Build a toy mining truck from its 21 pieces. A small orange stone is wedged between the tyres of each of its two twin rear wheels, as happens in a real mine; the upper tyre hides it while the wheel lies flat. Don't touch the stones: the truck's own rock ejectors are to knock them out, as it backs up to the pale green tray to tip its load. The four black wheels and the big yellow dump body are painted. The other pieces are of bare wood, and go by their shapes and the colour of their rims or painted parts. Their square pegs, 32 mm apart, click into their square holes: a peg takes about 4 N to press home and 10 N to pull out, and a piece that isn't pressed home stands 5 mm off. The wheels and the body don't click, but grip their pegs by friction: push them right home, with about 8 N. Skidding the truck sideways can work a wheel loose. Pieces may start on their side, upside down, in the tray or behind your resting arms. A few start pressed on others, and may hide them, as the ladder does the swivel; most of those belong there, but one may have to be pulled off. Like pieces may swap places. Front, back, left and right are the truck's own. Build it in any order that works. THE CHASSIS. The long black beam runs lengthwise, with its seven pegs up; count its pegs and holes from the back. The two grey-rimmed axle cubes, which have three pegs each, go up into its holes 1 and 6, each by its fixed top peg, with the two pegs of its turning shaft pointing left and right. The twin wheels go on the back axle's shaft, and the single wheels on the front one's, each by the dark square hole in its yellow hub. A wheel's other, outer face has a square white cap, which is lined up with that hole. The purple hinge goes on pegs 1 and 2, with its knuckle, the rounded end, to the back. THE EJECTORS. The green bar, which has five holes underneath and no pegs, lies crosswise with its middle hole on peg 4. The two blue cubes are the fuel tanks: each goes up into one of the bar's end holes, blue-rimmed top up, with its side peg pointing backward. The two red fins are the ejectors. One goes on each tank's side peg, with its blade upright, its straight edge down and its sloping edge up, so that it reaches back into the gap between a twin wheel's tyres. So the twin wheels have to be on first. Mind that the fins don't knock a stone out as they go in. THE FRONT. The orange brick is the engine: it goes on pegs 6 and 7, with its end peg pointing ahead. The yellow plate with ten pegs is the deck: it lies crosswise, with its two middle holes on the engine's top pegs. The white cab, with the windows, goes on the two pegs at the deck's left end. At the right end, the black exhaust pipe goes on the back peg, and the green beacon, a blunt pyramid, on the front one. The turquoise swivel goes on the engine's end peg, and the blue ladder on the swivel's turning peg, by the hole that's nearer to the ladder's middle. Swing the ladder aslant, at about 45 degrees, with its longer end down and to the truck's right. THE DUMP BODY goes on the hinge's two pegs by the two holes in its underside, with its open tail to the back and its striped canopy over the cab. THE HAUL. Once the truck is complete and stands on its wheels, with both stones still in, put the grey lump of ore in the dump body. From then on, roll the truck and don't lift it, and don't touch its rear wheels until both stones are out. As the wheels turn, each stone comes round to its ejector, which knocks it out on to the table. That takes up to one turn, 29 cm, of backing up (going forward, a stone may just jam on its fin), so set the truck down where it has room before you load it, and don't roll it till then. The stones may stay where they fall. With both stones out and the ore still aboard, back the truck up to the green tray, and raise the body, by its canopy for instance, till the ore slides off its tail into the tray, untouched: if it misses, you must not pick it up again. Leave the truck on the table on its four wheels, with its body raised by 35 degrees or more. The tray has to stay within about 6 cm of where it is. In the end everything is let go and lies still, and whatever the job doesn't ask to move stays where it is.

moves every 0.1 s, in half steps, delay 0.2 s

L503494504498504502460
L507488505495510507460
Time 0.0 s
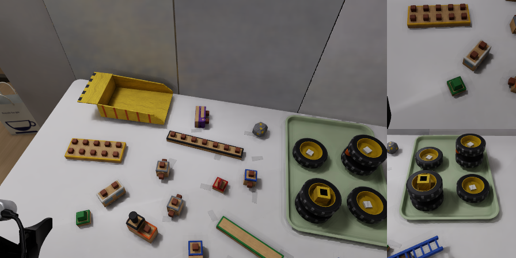C552 R582610269519550584598497479100 L426619294513566574599498485100

L513478512492516512473
L516472519491522516492
L524468526490530519500
L529466531490534520500
L533466538491538524500
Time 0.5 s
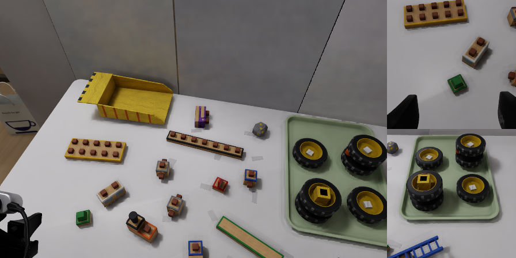C552 R582610269519550584598497479100 L427617295513569571598503479058

L535468540491538524500
L541474540493540524500
L544478542493538526500
L546484542493538526500
L547488539495538526500
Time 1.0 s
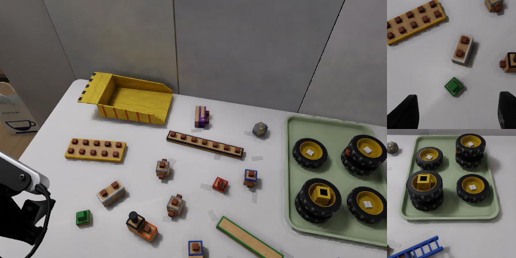C552 R582610269519550584598497479100 L434611302519579559586515451058

L549494537495536524500
L553500536495538524500
L556506531493540524500
L557510527493540524500
L558516523493540524500
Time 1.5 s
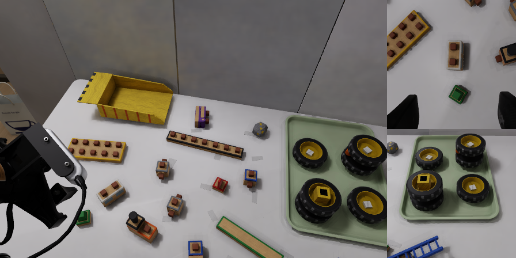C552 R582610269519550584598497479100 L443610310519586548566525429058

L557520521495540524500
L557526519495540524500
L556530515493540524500
L555534511493538524500
L555538507493538526500
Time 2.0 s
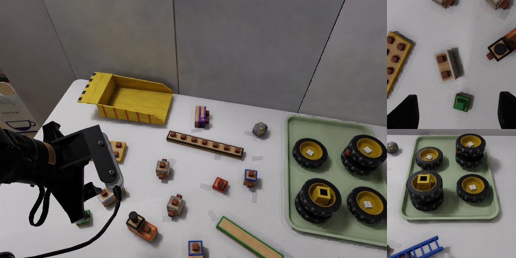C552 R582610269519550584598497479100 L454614314516592537538529412058

L554542503493538526500
L551546499493540526500
L548552496491540526500
L545550492491540524500
L543554489491538524500
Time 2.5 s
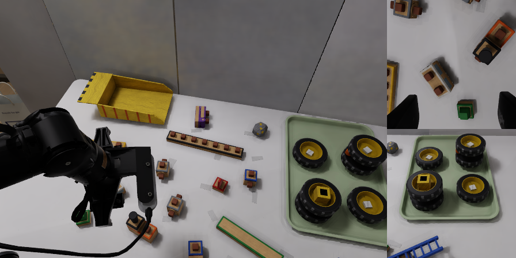C552 R582610269519550584598497479100 L464624314506596527508526404058

L540556487491538524500
L537558484491538526500
L535560482491538526500
L531560481491536526500
L526558480491534524500
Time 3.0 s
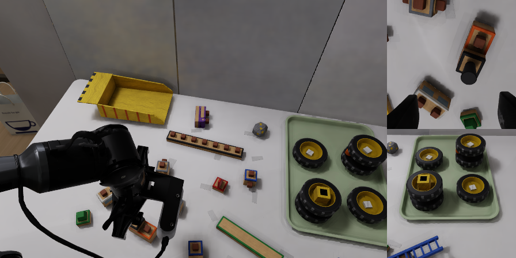C552 R582610269519550584598497479100 L471634312495598519481518404058

L518538488495524515500
L512532489495520513500
L510532490495518513500
L509528492496516511500
L507526494498512509500
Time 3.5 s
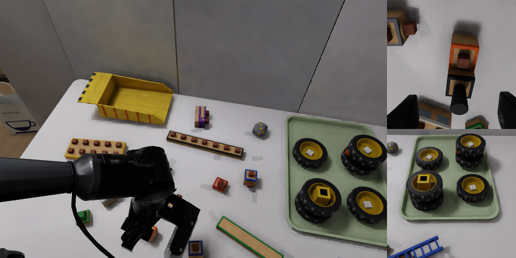C552 R582610269519550584598497479100 L476644308484598515460508409058

L505524497498510509500
L504524497498510509500
L502522498497508507500
L502516498499506504500
L500518498499506504500
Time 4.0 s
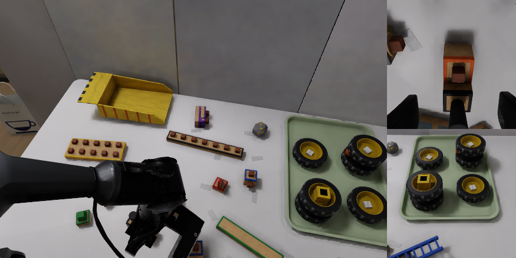C552 R582610269519550584598497479100 L477650307479597514452502412058

L498520498499506504500
L496522499499504504500
L494518499
L494512499
L496508499
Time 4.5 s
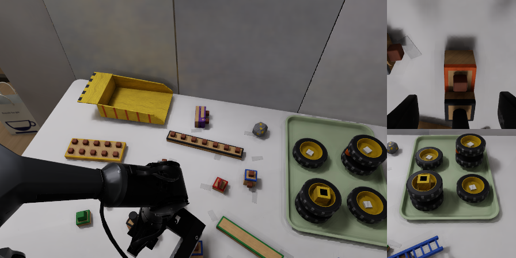C552 R582610269519550584598497479100 L478652307479597514450502413058

L494508499
L494508499
L496506499
L496506499
L494506499
L494506499
L496506499
L494506499
L494506499
L496506499
L494520499
L490534500500500502500
L486550501
L484558503501502504500
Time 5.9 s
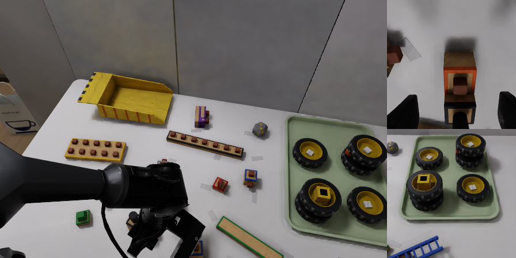C552 R582610269519550584598497479100 L478653307479597514450502413058

L484556503
L483554506
L485546505
L487540505
L489532504
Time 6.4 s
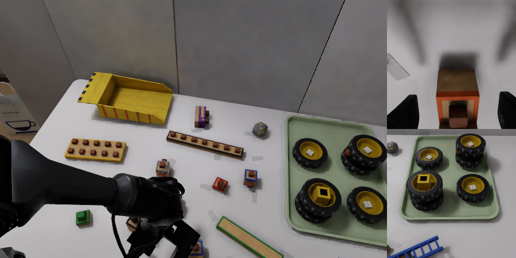C552 R582610269519550584598497479100 L476664307479597515448502415058

L489526504
L490518502
L490512500
L492508500499498504460
L492506500499498504460
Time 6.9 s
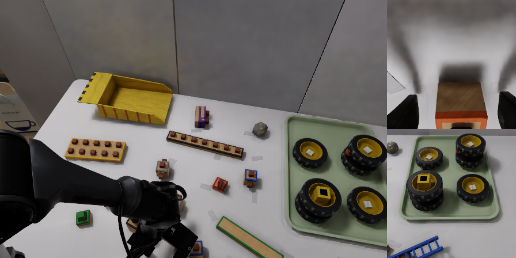C552 R582610269519550584598497479100 L475668308479597515448502415058

L492506500499500504460
L492506500499500504470
L492506500499500504470
L492506500499498504470
L494494499
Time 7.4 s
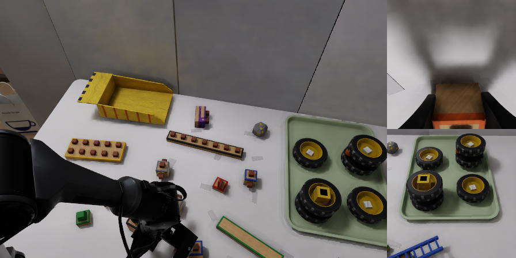C552 R582610269519550584598497479100 L475668308479597515448502415031

L494482501
L494466499
L498454500
L500450500500500500490
L500454498
L500468498
L500482498
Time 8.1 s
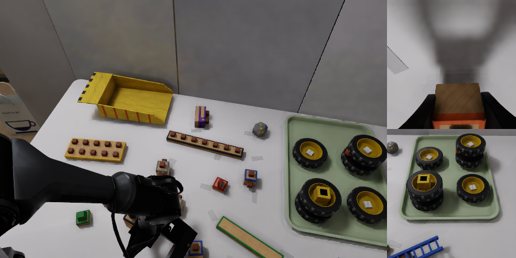C552 R582610269519550584598497479100 L474662308477596515448501415031

L502490498
L502492498
L502492498
L502492500
L502492500
L502492498
L502492498
L502492498
L502492498
L502494498
L502494500
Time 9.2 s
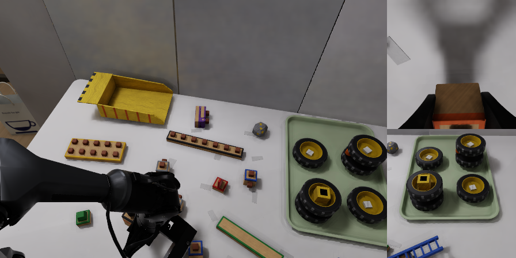C552 R582610269519550584598497479100 L474660308477596515448501415031

hold
hold
hold
hold
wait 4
R497494505496498503460 L507490505504506499490
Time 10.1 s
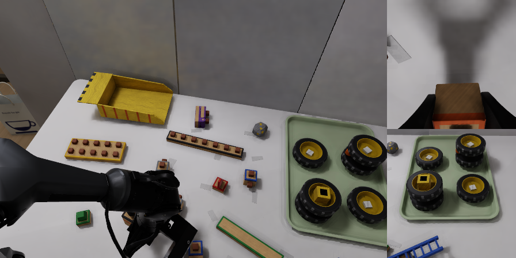C552 R582610269519550584598497479100 L474659308477596515448501414031

R496488511491496508460 L516478509506510499490
R489474525484492513467 L528472519512518498490
R484464538479490517486 L538470525516526499490
R479460554475490516495 L545474529519532502490
R472462563472488514500 L547476531519534504490
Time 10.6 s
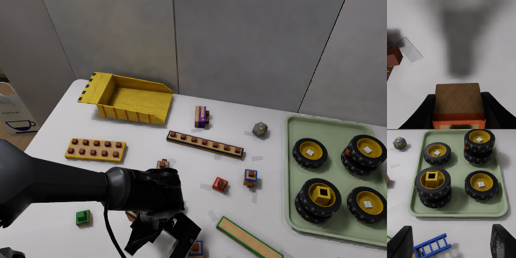C552 R580608272513556582599502483055 L477656309480596519444504417031

R474468559476490511500 L540482524517530505490
R463472559478490511500 L535488521516530507490
R454476561478490511500 L535490519516530509490
R448476564478492511500 L537492519518530508490
R443484559479496506500 L539492518519530510490
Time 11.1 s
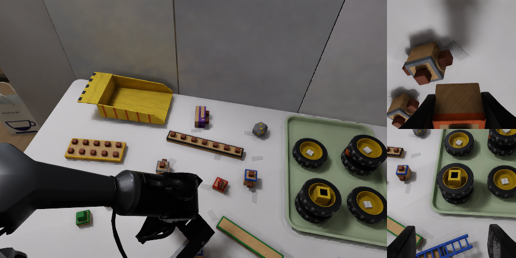C552 R574602283500570571599509491052 L487651314485593533429513431031

R440490556480494504500 L538494516519530510490
R437496548480492504500 L538494515519530510490
R439510548480494500500 L537496513517530513490
R438524546477494497500 L537498513517530513490
R436534544474496493500 L537500511517530513490
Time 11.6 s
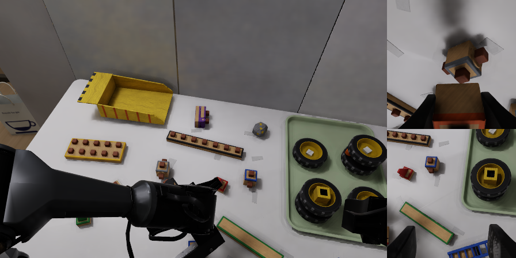C552 R562599293492579560599514495052 L494648316488588545417517446031

R436538544478496490500 L537502509519528514490
R435538542480496490500 L538502506519528514490
R437538542481498490500 L538502504519528514490
R434540538483498489500 L537504502517528515490
R434538536485498489500 L537506502517528515490
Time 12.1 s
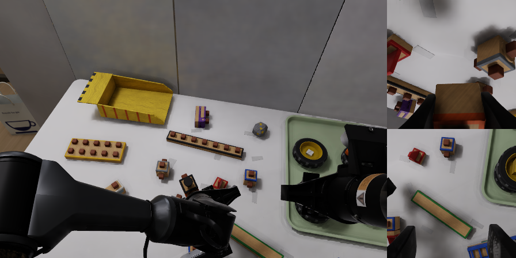C552 R548607302492589545599510498052 L502647317492582556408515465031

R434538534485498489500 L537508502518528517490
R433538532487498488500 L535508501518528517490
R433540531489498488500 L532510497517526515490
R442536526492498489500 L528510498515522513490
R450530525494498491500 L526510497515520511490
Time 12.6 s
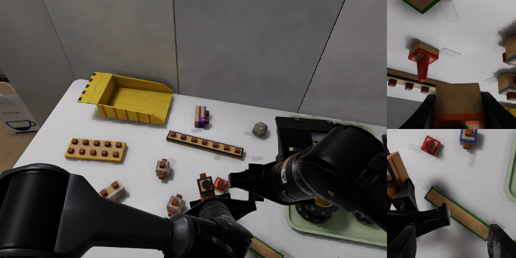C552 R531617309497595532600503500052 L510648317497575566402509485031

R456526522496498493500 L522510497513518512490
R461522518498500492500 L518510498510514510490
R474516514499500494500 L512508499508510509490
R482514514 L510508500508510507490
R486514513 L510508500508508507490
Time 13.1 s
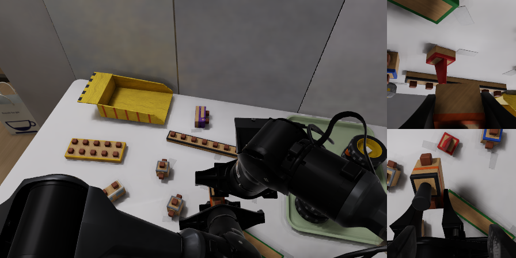C552 R520623313501596528600499501052 L514650316500570571400504496031

R484514513 L508508500508508507490
R484512513 L508508498506508507490
R486510513 L506508499506506507490
R489510515504498497500 L506506499505506505490
R489512515 L504506501505504503490
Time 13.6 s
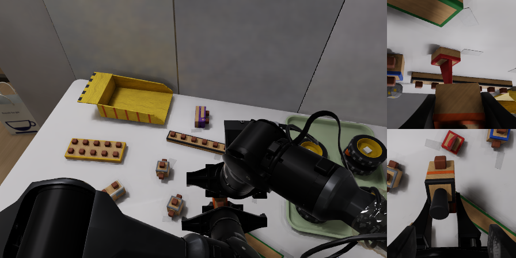C552 R518626314502596526600497501052 L515650315501568573400502500031

R491512516 L502504502503504504490
R493508514 L502504502
R494502511 L502506502
R496500509 L502506502
R498500509 L502506502
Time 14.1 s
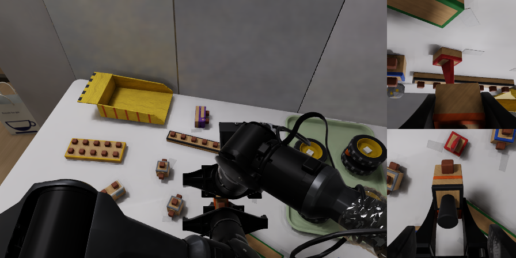C552 R516629315503596526600497502052 L516650315501568573400501501031

R498498509 L502506502
R498500509 L502506502
R498500509 L502504502
R498500509
R498500509
R498500509
R497498507
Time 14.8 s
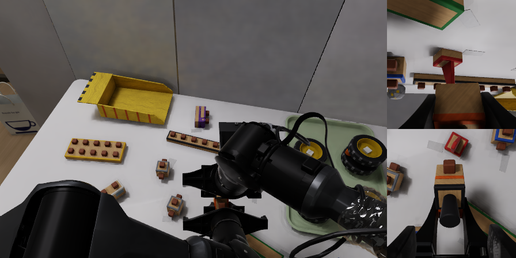C552 R516629315503596527600497501052 L516651315501567574400500502031

R497498505
hold
hold
hold
R499512504
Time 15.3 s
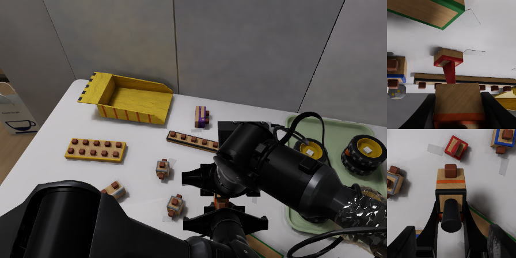C552 R516629316503596528600496502052 L516651315501567574400500502031

R498528509
R499544513
R503554514
R506544509
R508536509
R510532508
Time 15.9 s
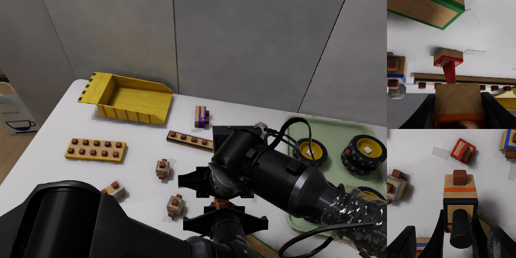C552 R514633318502596529600497503052 L516651315501567574400500502031

R512532508496502499500
R511526504
R511522504
R511522502
R511526502
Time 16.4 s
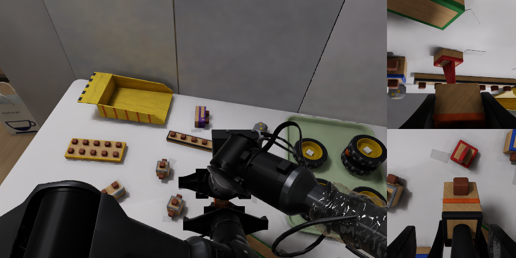C552 R514639320502596529600497503052 L516651315501567574400500502031

R510524500
R510522500
R510522500
R510518500
R510514498
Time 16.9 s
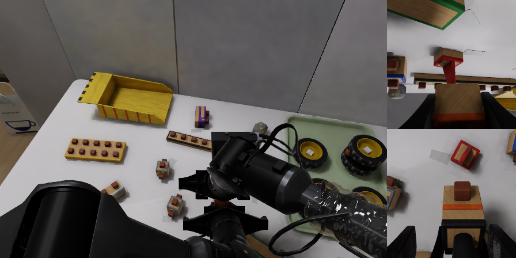C552 R514642321502596528600497503052 L516651315501567574400500502031

R512510498497502496460
R512508498497502496460
R508508498498502498463
R503506495498500500471 L504500497
R504506497498500500471 L504500497
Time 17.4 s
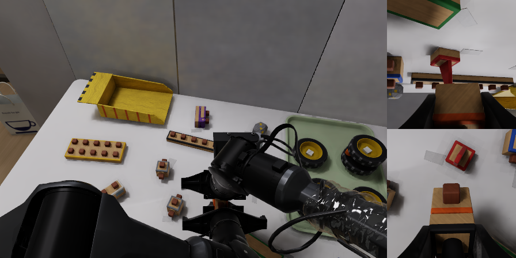C552 R515643322503596528600496502030 L515651316500567574400499501031

R504506497498500500471 L504500497
R504506497 L504500497
R504508497 L504500497
R504506497 L504500497
R503506495 L504500497
R501506496
R502506498
R502504498
R502504498
R502506498
R502506498
R502504498
R502504498
R502504498
R502504498
R501502496
R501498494
R501496494
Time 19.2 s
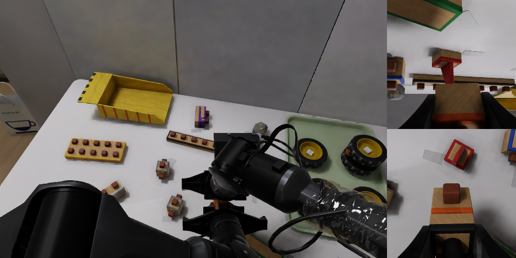C552 R516643321504596527600496502030 L516652315501567574400499502031

R500492492
R500490492
R500488490
R499486488
R499484488
R499482486
R499480486
R499478484 L496500503
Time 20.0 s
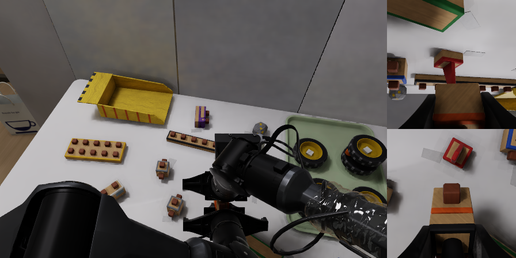C552 R516643321504596527600496501030 L516651315501567574400499503031

R499478484 L497502505
R496476482 L497502505
R496476480 L497504505
R494478483498500498490 L495506503
R493478485497502496490 L495506503
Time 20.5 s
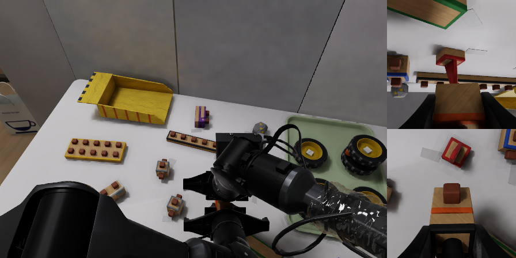C552 R516642320504596527600496501030 L517651314502567574400500503031

R491478486501504494490 L495506505
R489478486505504493490 L493510506
R488480484508500498490 L493512508
R490482484511498504490 L493512508
R492482483508494511490 L493512508
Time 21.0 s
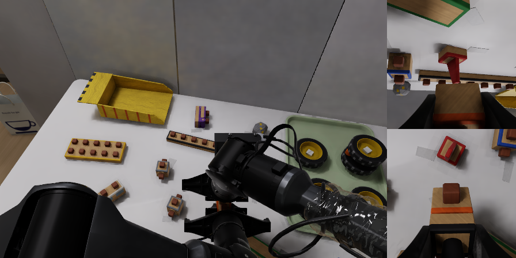C552 R517641320508596528600492499030 L517650314503567574400501503031

R494480483505492513490 L491512508
R495480487499490513490 L492512510
R496478489494490511490 L492512510
R494478489489492508490 L492512510
R494476489487494505490 L490512510
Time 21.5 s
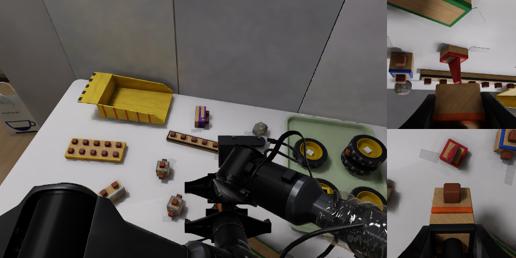C552 R517641319504595531600496500030 L517649313504567575400501504031

R491476488487496499490 L490514510
R489474488489496494490 L491514508
R489476486492500491490 L491514508
R488476482496502491490 L491516506
R490478480504502497490 L493518504
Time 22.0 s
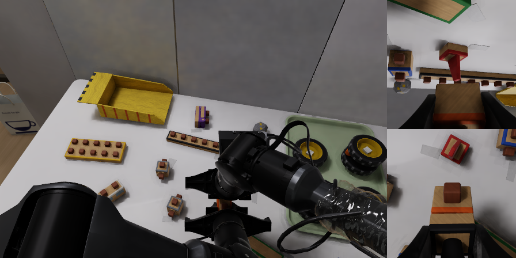C552 R517640320503597525600497501030 L517649314503566575400501503031

R491478477507498505490 L493518504
R491478477505496505490 L493518504
R492478479503496505490 L491520506
R490478482 L489520506
R490478482 L491518506
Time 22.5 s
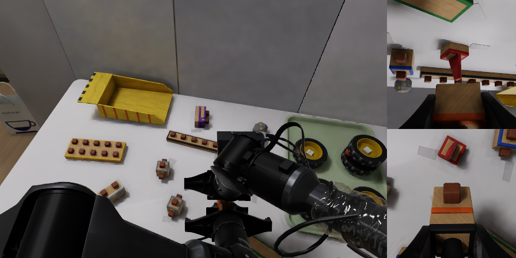C552 R517640320505596527600494500030 L518649314504566575400502503031

R490478482 L491518506
R490478482 L491518506
R490478482 L491518506
R490478482 L491518506
R490478480 L491516506
R490478482 L491516506
R490480484 L491518508
R491480486 L489518508
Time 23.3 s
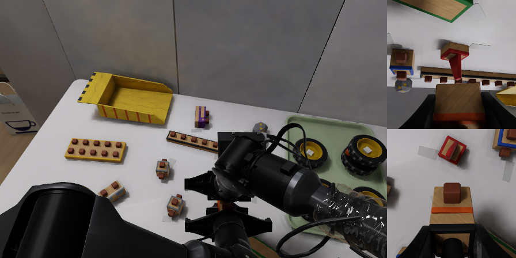C552 R517640319505596527600495501030 L518648314504566575400502504031

R491482486 L489518508
R491482486 L489518508
R491484486 L489518508
L494504499
R508504507 L497496495
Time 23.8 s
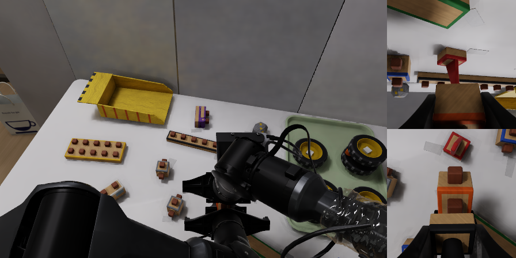C552 R516637317503596528600497502030 L517651315502567574400500503031

R508504509 L497496495
R508504509 L497496495
R508504509 L497496495
R508504509 L497496495
R508504509 L499496494
R508504507 L499494496
R505506505 L499494496
R505506503 L499494496
R505506503 L499494496
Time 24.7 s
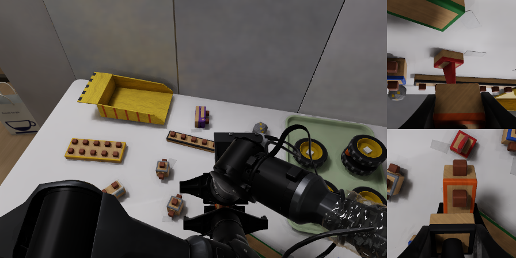C552 R515636316501596528600498502031 L516652316501567574400499503031

R505506503 L499496496
R512492498500500500490 L500494498
R517478492502498502490 L500494498
R539462492505498503490 L500494498
R559454490507498505490 L500494498
R575456486509498506490 L500494498
R578460484509496506490 L500496498
R570466485509496506490 L500496498
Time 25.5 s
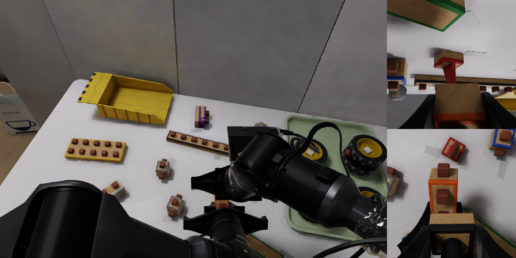C552 R521630316499595531600500503031 L516652316501567574400499503031

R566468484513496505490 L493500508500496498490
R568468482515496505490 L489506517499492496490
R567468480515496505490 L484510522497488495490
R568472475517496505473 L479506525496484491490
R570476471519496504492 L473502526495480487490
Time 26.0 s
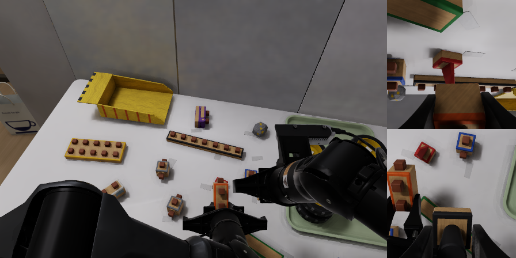C552 R535623313496593537600502505028 L516652316501567574400499502031

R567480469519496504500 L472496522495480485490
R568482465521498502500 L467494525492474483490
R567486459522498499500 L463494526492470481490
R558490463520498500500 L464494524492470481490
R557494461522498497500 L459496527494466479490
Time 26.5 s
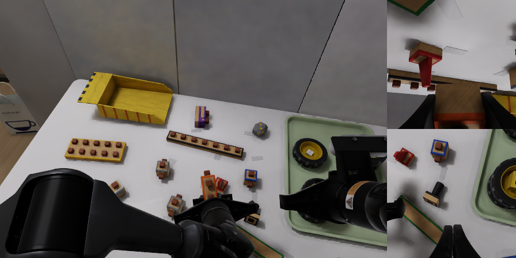C552 R550617307494587548600504507000 L510652321496569572401505490031

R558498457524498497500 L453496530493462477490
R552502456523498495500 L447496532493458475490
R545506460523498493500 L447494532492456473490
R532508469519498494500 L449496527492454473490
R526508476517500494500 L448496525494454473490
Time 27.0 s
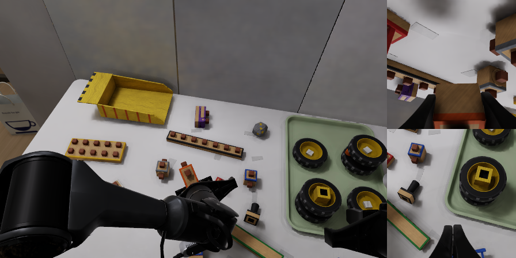C552 R565615296496579562600500507000 L500651328487573567408517464031

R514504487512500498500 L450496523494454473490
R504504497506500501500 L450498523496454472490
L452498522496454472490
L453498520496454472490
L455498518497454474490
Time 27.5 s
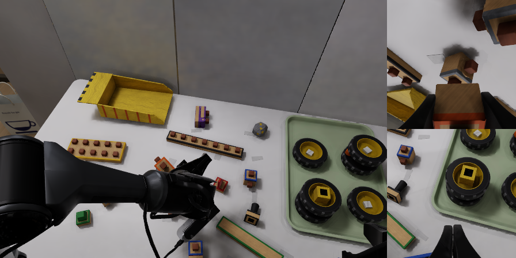C552 R570615292498573568600496507000 L488649333479578559428529437031

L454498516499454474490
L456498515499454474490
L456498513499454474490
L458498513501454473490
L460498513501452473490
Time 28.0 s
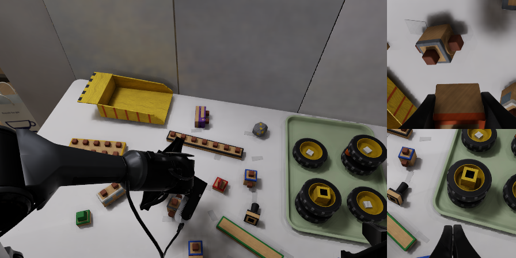C552 R569616292498573569600496507000 L477649337474582550456536418031

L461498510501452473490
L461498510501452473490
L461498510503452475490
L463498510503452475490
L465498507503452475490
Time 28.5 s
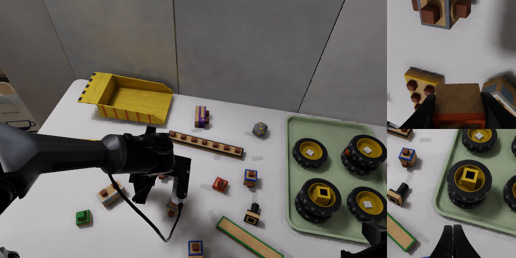C552 R569616292497572569600496507000 L468648339471586542487540409031

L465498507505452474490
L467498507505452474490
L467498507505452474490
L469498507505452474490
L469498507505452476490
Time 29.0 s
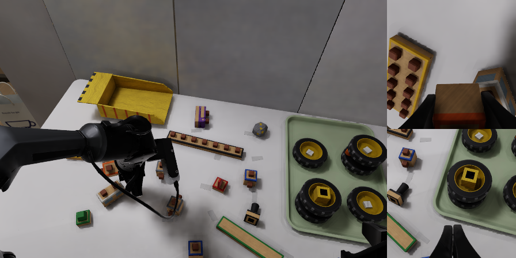C552 R569616292497572569600496507000 L460648340471589535522542412031

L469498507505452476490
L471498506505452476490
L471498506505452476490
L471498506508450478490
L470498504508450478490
